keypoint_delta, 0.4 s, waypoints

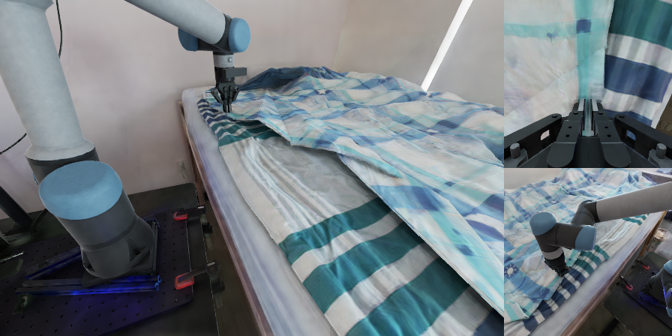R -101 243 793, 0 100 1, -77 1 -64, 6. Camera 466, 1 57 82, 100 -1 0

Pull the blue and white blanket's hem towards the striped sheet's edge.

R492491499496501496505501505
